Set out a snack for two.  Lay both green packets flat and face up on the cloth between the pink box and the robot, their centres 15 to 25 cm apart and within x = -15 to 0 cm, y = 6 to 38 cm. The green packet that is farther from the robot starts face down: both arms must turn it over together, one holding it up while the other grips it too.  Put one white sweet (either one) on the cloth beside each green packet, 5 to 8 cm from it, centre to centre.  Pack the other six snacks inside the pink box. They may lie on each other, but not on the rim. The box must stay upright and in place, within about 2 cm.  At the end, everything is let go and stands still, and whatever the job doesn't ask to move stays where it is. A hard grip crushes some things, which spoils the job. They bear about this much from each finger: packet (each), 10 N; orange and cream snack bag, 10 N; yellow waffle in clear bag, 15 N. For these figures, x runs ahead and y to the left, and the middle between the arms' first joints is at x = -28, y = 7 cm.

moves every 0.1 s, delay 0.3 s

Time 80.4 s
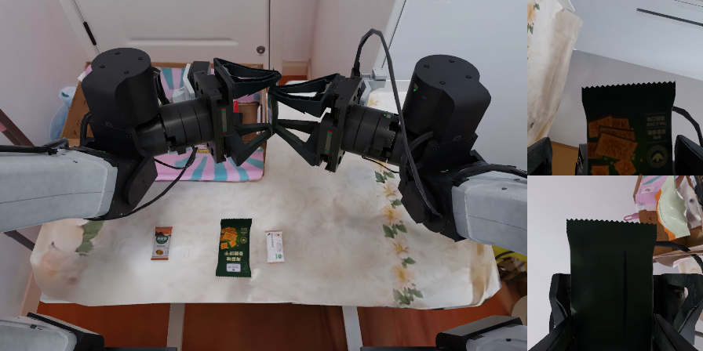C560 R503592328410510543500597477047 L505596333591513540503403525078

L501496504
L500498502500500500468
L500501500500500500468
L500502500499500500485
hold
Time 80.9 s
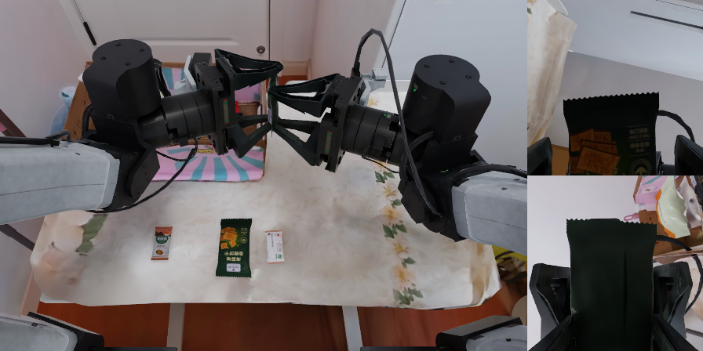C560 R503592328410510543500597477047 L505594335591512541502403524061

hold
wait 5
R500499500500500499525
R499499500500500500525
R499497500501500500512
R499497501
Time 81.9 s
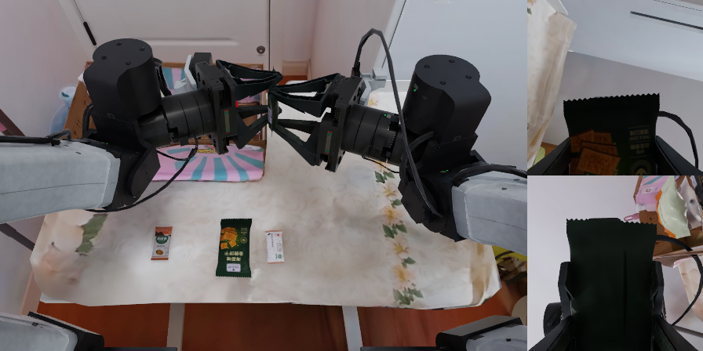C560 R503593328410510543500597477060 L505595336591512540502403525048

R511493495502500500500
R522489489504500501500
R530494489504499494500
R532507492501498486500
R528506502505496476500 L489493497505501507500
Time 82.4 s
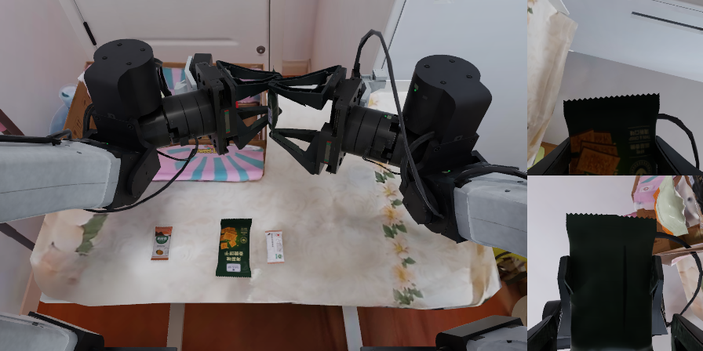C560 R507591326410510543501598478072 L505595336591512540502403525048

R523491514515493470500 L479486494509501513500
R522481523524491465500 L463494483514504526500
R523486529526491462500 L451504476518509535500
R526496532523493460500 L447508475522512539500
R528501533519494458500 L448504483527514538500
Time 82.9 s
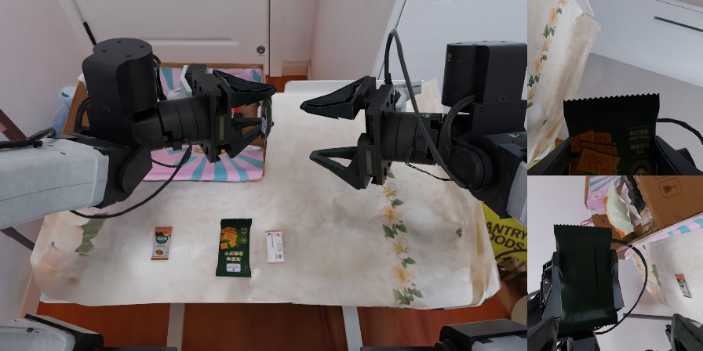C560 R516595323416540536529590468072 L500599332587530539516408535048

R529503532516495457500 L447502491529513538500
R529504531514495457500 L445507494526511540500
R529505529512496457500 L444522490520510541500
R529506529510497457500 L443534486514509542500
R528509526508497458500 L443539484511508543500
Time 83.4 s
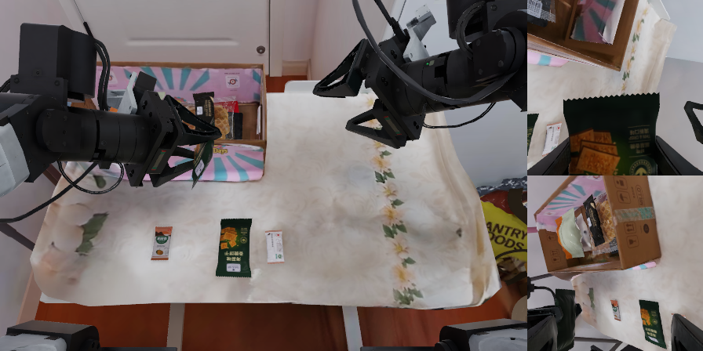C560 R525595332444574538576564488072 L477606319565567535565427520048

R527511524506497459500 L444544481508507543500
R527514520504497459500 L444545480506505543500
R527514519504498460500 L443545480504504543500
R522509515504499471500 L449543482504503539500
R517502512503501482500 L455542483504503536500
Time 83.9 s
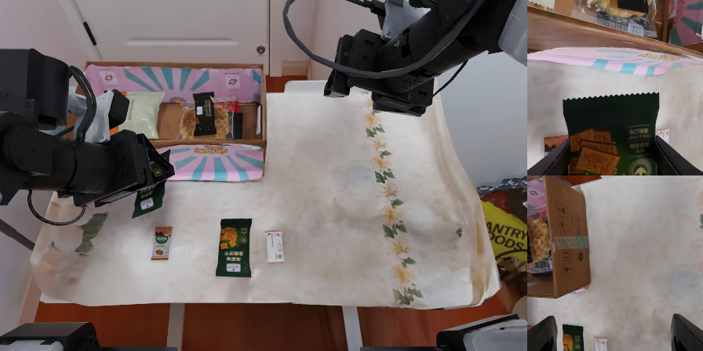C560 R531599337478589539597525498072 L460618314533585540592462505048

R512497509502502491500 L468544482499502525500
R507497508501502495500 L479547482494501515500
R504499507501502497500 L488541485493501508500
R503499506500502497500 L493536485493501504500
R502499505 L495523488495500503500
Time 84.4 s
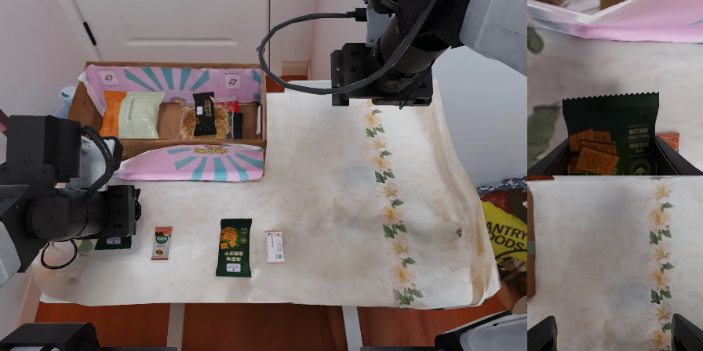C560 R536602340498591541600502501072 L446635309501589545600498502048

R501499503 L497513490496500502500
L497507493
L497506494
L497506494
L497506494
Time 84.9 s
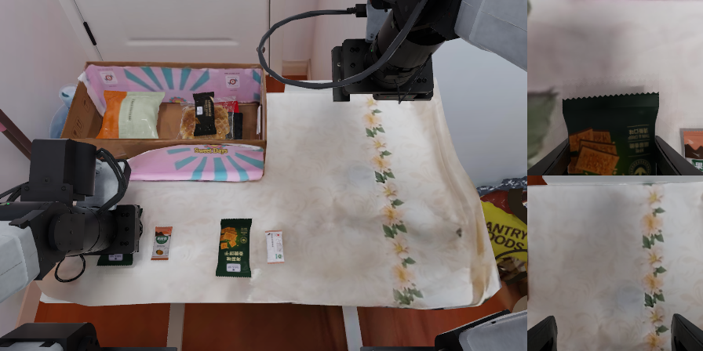C560 R537601341501591541600499500072 L445641307500591541600500501048

L498506495499500501524
L499504496499500501524
L499502498500500501512
hold
hold
hold
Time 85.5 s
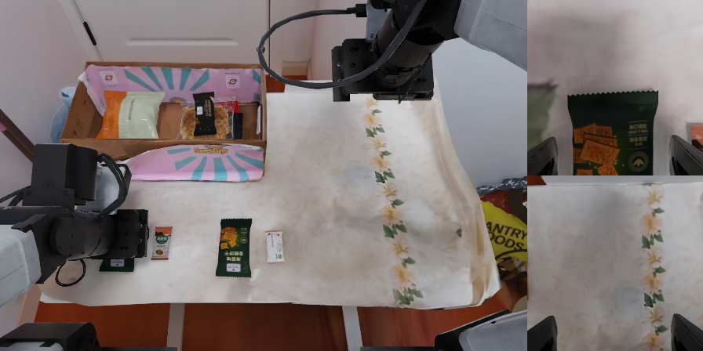C560 R537601341501591541600499500072 L445643306499592540600501501071

hold
hold
hold
hold
L500478507503500500500
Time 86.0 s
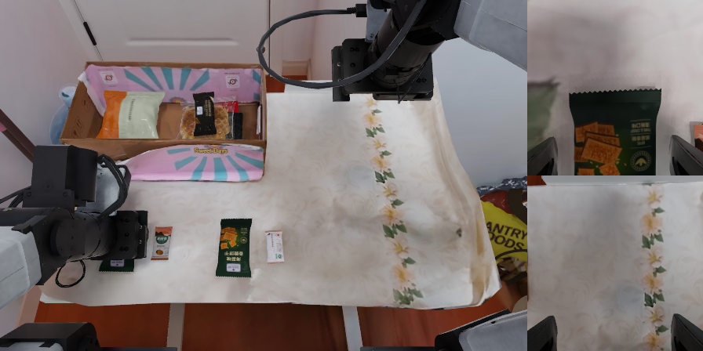C560 R536601341501591541600499500072 L444643306498592540600501501071

L500455514507500500500
L500442510506500500500
L500439505504500500500
L500455497500500500500
L500465499500500500500
L500478502
